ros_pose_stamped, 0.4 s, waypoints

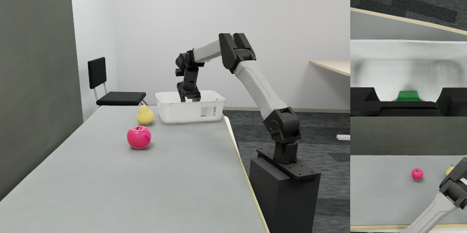R 540 101 37, 47 -6 -88, -11 -99 1, 36. Camera -662 550 393, 91 -29 -29, -31 -95 0
pose: {position: {x: 0.5395, y: 0.1007, z: 0.0367}, orientation: {x: 0.968, y: -0.054, z: 0.244, w: 0.017}}
gripper: {position: 0.0365}

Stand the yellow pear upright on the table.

pose: {position: {x: 0.5399, y: 0.1015, z: 0.0392}, orientation: {x: 0.968, y: -0.055, z: 0.246, w: 0.017}}
gripper: {position: 0.0559}
